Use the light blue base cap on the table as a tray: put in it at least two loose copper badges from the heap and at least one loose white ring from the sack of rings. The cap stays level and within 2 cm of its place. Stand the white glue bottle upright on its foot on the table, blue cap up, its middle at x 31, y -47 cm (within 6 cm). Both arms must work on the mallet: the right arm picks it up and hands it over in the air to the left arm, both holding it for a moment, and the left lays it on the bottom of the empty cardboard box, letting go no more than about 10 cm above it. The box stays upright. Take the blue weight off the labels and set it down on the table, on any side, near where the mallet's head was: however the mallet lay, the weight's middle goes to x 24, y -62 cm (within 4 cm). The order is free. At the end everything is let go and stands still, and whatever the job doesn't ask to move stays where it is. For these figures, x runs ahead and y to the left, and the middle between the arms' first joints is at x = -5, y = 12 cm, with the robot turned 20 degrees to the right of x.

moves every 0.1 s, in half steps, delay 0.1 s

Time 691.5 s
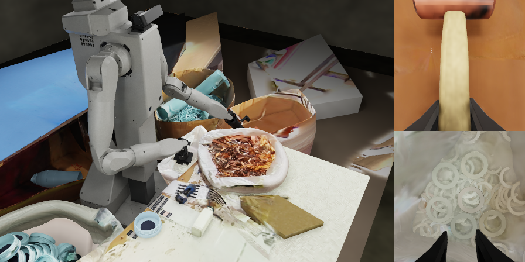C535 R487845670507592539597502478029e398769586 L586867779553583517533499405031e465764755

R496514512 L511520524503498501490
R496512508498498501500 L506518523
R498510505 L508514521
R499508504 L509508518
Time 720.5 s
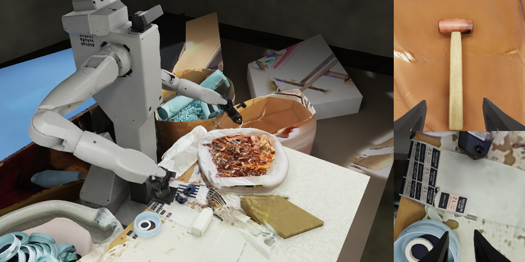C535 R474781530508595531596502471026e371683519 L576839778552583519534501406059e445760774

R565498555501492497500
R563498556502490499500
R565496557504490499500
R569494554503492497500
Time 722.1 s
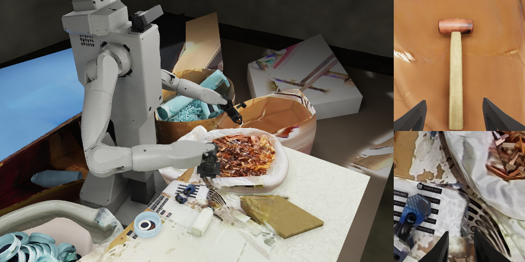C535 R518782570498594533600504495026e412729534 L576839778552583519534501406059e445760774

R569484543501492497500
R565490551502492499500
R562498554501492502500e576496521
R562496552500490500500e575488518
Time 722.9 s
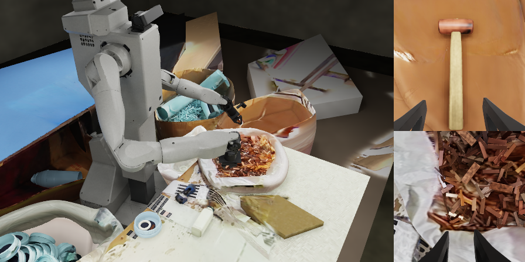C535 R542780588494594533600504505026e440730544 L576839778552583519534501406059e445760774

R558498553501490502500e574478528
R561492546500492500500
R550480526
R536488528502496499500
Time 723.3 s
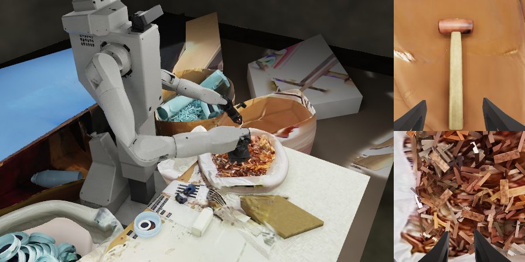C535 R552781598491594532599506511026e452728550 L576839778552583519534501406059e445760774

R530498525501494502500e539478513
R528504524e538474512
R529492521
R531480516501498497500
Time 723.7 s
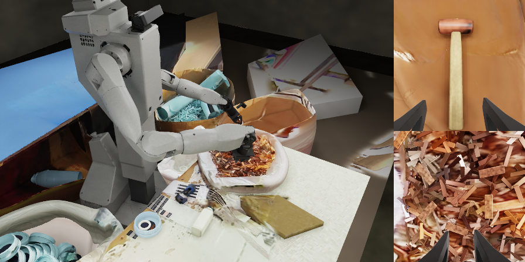C535 R556783603488594531599508514026e459725553 L576839778552583519534501406059e445760774

R523490515
R515498512502496499500
R512498510e518478498
R512500509e518474498
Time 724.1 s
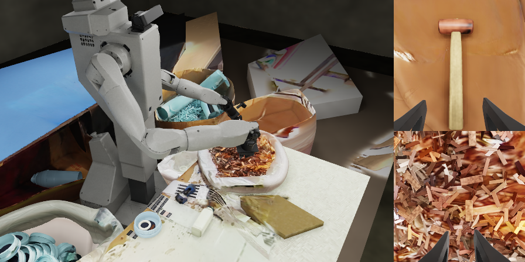C535 R560781606489594532599506516026e463723556 L576839778552583519534501406059e445760774

R516492503
R522484501
R511492502
R503496503
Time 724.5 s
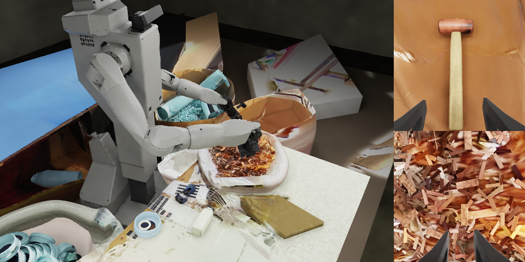C535 R563780607489594532598506516026e466721556 L576839778552583519534501406059e445760774

hold
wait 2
R499528504496498499500
R498558511491498499500
R494576517489498500500
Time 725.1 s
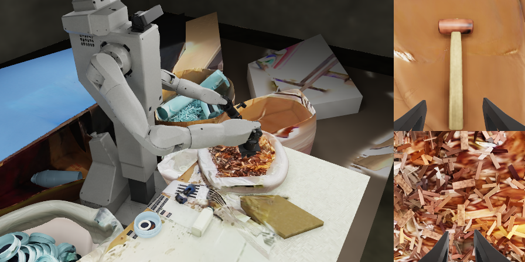C535 R564783607490595530599505516026e466721557 L576839778552583519534501406059e445760774

R490554519
R495532510
R502522499
R503514497500500500474
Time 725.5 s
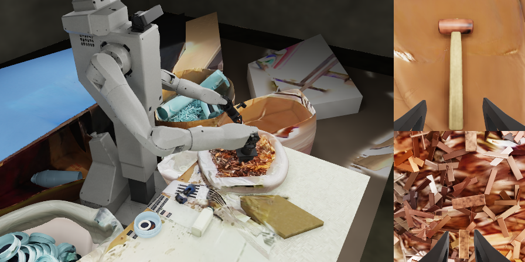C535 R562793611489596527598507518026e467725560 L576839778552583519534501406059e445760774

R501508496500500500474
R501508496499500498489
R501508496499500498492
R501508497499500498492e503494497
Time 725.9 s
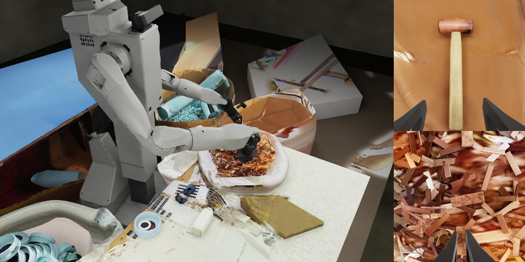C535 R562793611489596527598506518009e467725561 L576839778552583519534501406059e445760774

R502506499499500498492
R501470497
R499434498
R499430498
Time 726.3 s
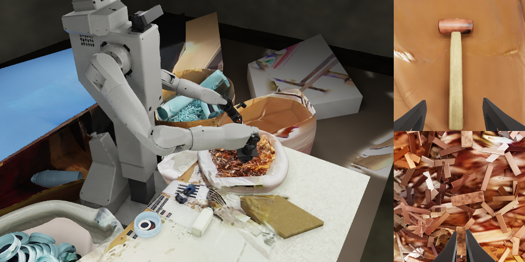C535 R562792611489596527598506518009e467723560 L576839778552583519534501406059e445760774

R507438495
R506464498
R498486501
R494498502
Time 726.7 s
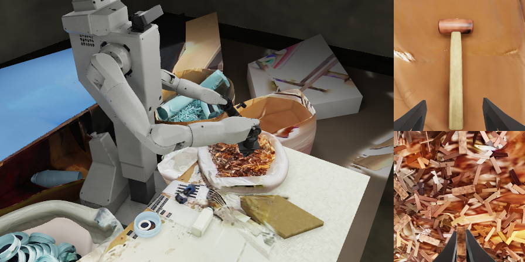C535 R564782610491596526598504517009e467720557 L576839778552583519534501406059e445760774

R494498502
R498496501
R500496500
hold
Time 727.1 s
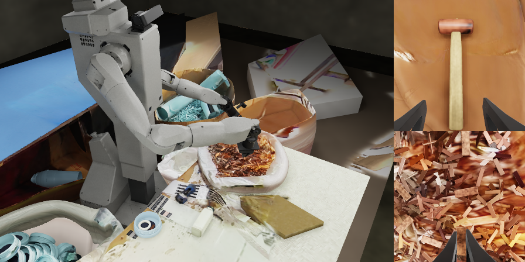C535 R563782610490596527598505518009e467720556 L576839778552583519534501406059e445760774

hold
R482492479
R461486457
R453486441499504503492
R449492436498508501492
R447498441500508500492e440484441
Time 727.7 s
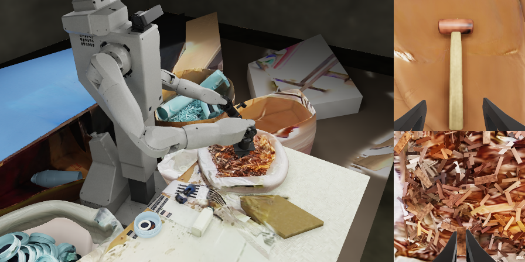C535 R556779603490596527598506517009e460718549 L576839778552583519534501406059e445760774

R440500447502506499492e439482443
R443500444499508498492
R445498443499510498492
R444500446501510497492
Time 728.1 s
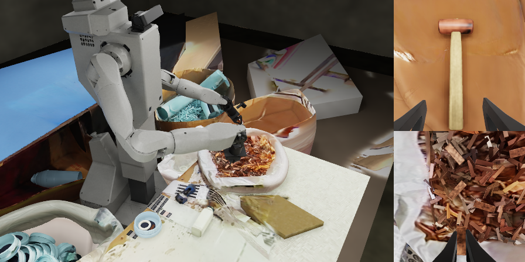C535 R545779593492596528599505512009e448716539 L576839778552583519534501406059e445760774

R440506447502510499492
R438506448500510500492
R442504447500510500492
R443500448500510500492
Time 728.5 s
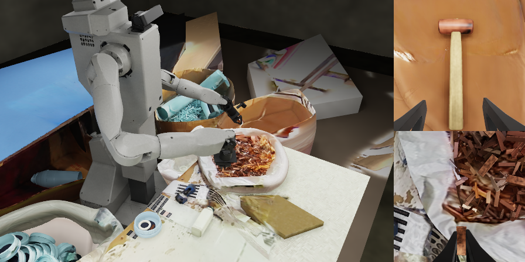C535 R533779583494596529600504506009e435714531 L576839778552583519534501406059e445760774

R442502447499510498492
R442504447499510498492
R440504447500510500492
R440504447500510500492
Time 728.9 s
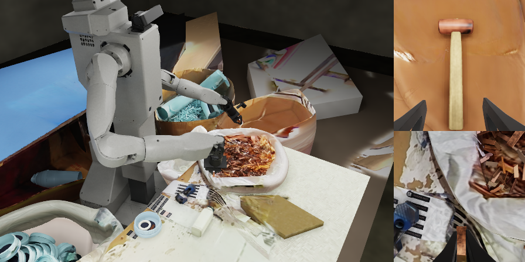C535 R522779574497596529600503499009e422710525 L576839778552583519534501406059e445760774

R441502449502510499492
R440502447502510499492
R440502445499508498492
R440502447499508498492
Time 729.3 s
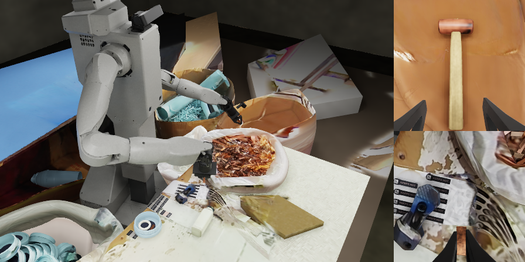C535 R511780564500595530600503492009e408705521 L576839778552583519534501406059e445760774

R441502449500510500492
R440502447500510500492
R442502447499508498492
R440500447499508498492
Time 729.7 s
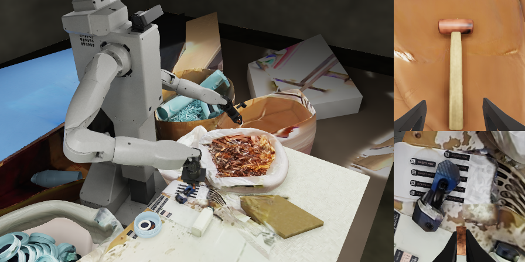C535 R500780554502595531599502486009e396699518 L576839778552583519534501406059e445760774

R440500447500510500492
R440500447500510500492
R442500447499510498492
R441502449500510500492
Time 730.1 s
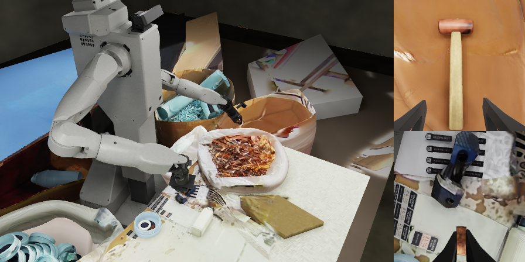C535 R489780544506595531598501480009e384691517 L576839778552583519534501406059e445760774

R439502450500510500492
R439502450500508500492
R438502448500508500492
R440500447499510498492
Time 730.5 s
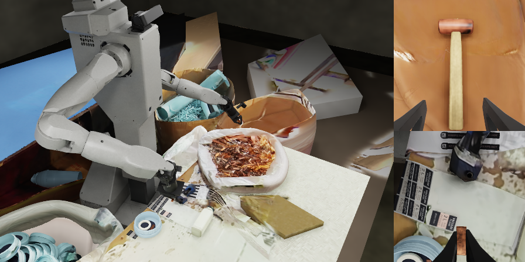C535 R478780535508595531597500474009e374683518 L576839778552583519534501406059e445760774

R440502447499510498492
R438504446500510500492
R442504445500510500492
R447520449500508500492
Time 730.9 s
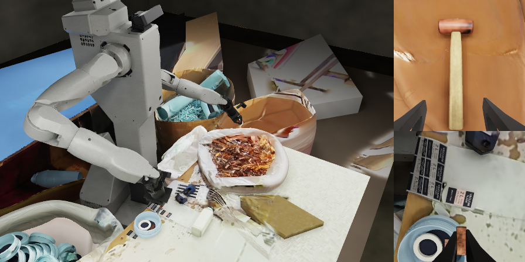C535 R466780526511594531595500468009e367675519 L576839778552583519534501406059e445760774

R451536452500508500492
R453542458500508500492
R472526481
R488526490
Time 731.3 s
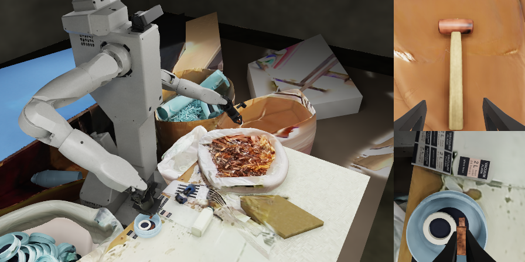C535 R457787518513594531593500463009e363672520 L576839778552583519534501406059e445760774

R497534492
R497538491
R495536498
R497528499
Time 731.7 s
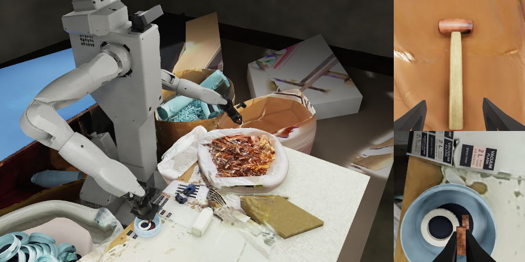C535 R455792516513594531592499462009e364674520 L576839778552583519534501406059e445760774

R498520494
R501518496
R499518496
R497518497
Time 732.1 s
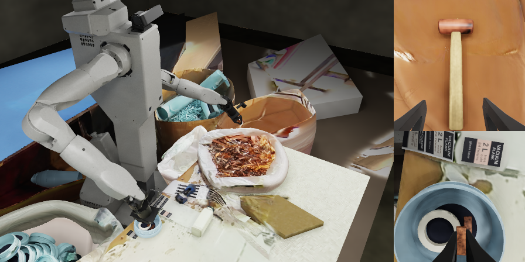C535 R455796515513594531592499462009e365676520 L576839778552583519534501406059e445760774

R497518497
R499514496
R501508497498498501514
R502504499498498501513
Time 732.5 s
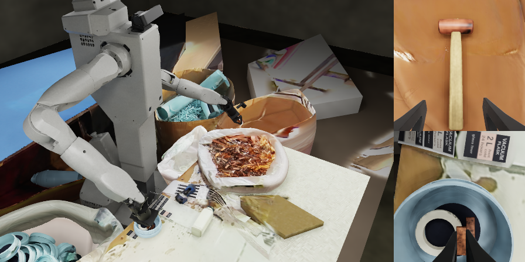C535 R454798515513594531593500462010e366677519 L576839778552583519534501406059e445760774

R502502499500500500510
hold
hold
hold
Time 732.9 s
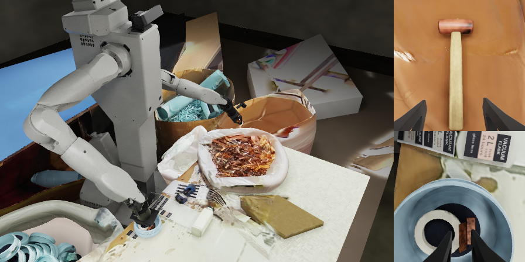C535 R454799515513594531593500463020e366677519 L576839778552583519534501406059e445760774

hold
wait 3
R500464500
R501426502
R515410518499502498540
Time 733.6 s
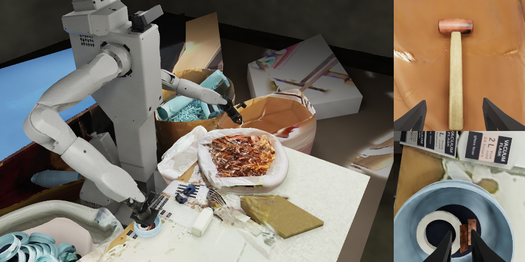C535 R454796516512594532593501463020e366676520 L576839778552583519534501406059e445760774

R532408523497506497540
R540446545500508500540
R546480562502508499526
R545496566504508499514
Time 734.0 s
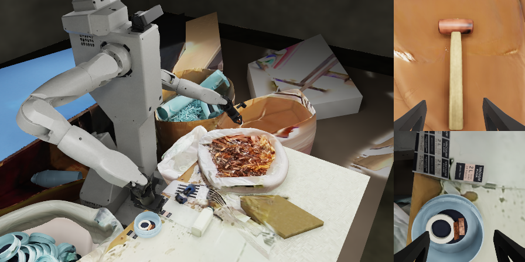C535 R460782521514595529591499458071e362670520 L576839778552583519534501406059e445760774

R546502568504506499500
R547502564502506499500
R550502563502508499500
R554502566502508499500
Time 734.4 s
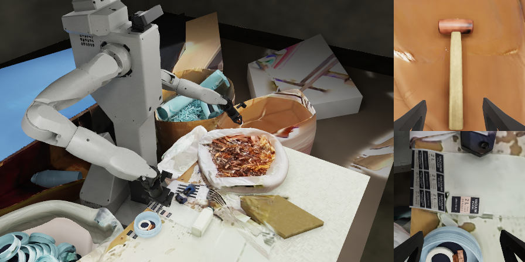C535 R467783533515594529588501452079e366675519 L576839778552583519534501406059e445760774

R552502566502508499500
R550502567503508497500
R549502565503506497500
R547502559502506499500
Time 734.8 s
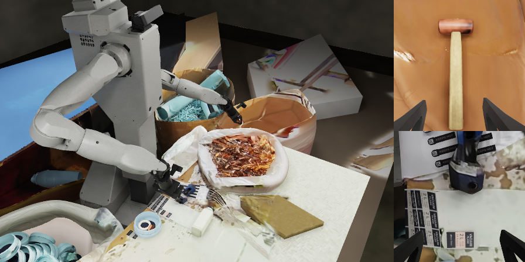C535 R477784545517594529585501447079e372682518 L576839778552583519534501406059e445760774

R546500556502506499500
R533498545
R526500535502504499500
R523500528
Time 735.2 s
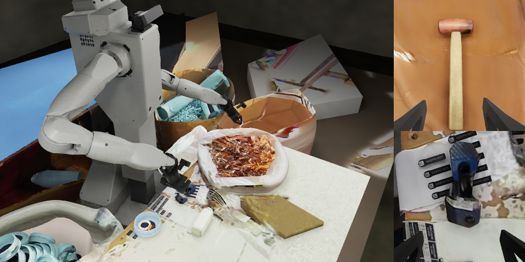C535 R484785554518594529582502443079e378688518 L576839778552583519534501406059e445760774

R522498524500504500500
R518496521e508522504
R515496522e506520504
R505506519502502499500
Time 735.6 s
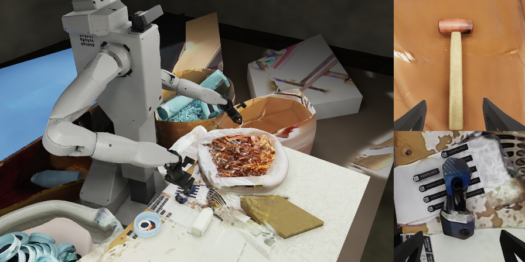C535 R489783557521594528581500441079e381691518 L576839778552583519534501406059e445760774

R494516524
R501508521
R511500517
R510496511
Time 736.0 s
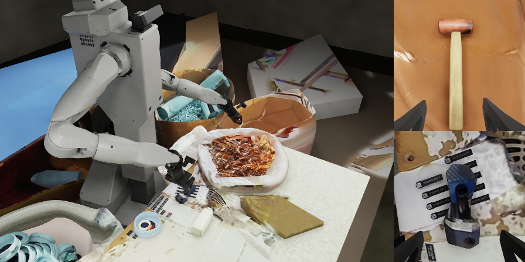C535 R489786561519594529580502440079e381693518 L576839778552583519534501406059e445760774

R506496504
R503496501
R503496501
R503496501
R502496499
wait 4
R503528503
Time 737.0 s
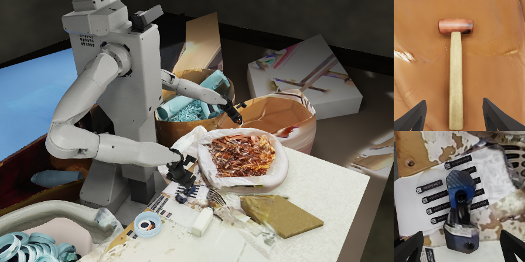C535 R490786562520594529580502441079e383695519 L576839778552583519534501406059e445760774

R506558506
R506574511
R498568513
R499552509
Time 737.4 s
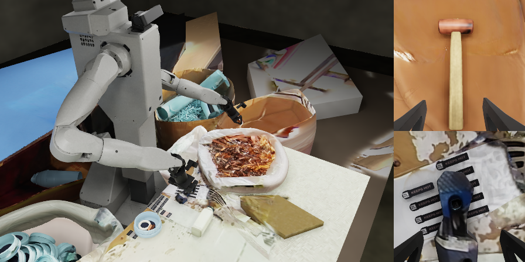C535 R492794563520594529580501440079e385699519 L576839778552583519534501406059e445760774

R503538501
R499534498
R497520499501502502460
R496512499501502502460
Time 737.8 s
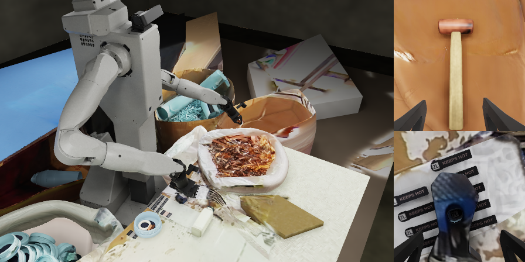C535 R493801563521593529580501440072e387703520 L576839778552583519534501406059e445760774

R496506501501500502460
R499506498498500501460
R499504498498500501460
R499506498498500501460
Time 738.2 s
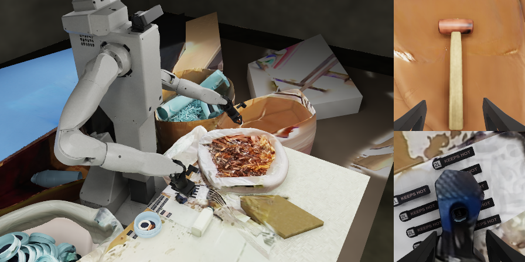C535 R492801563520593530580502440050e387703520 L576839778552583519534501406059e445760774

R499468498
R501432497
R500430500
R511432496
